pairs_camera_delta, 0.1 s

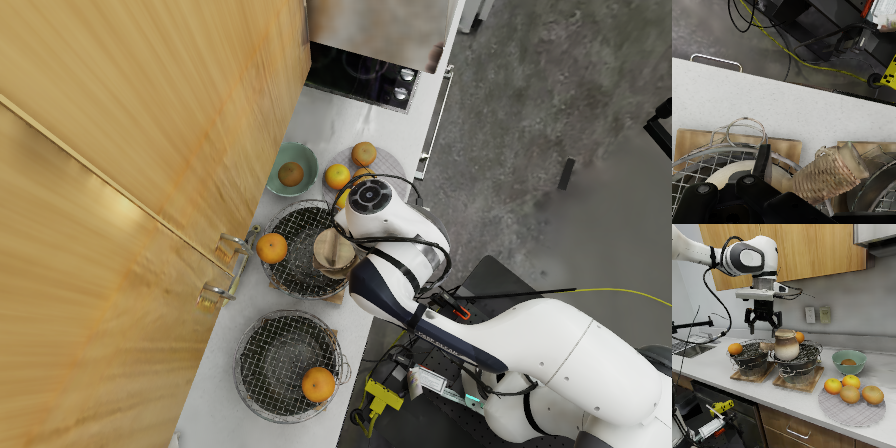R 96 108 1022, 14 44 89, -7 90 -44, 88. Camera 1510, 0 -27 -96

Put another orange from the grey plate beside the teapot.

position x=-2 y=-41 z=+32 rotation rx=+2.5 ry=-2.7 rz=-4.1
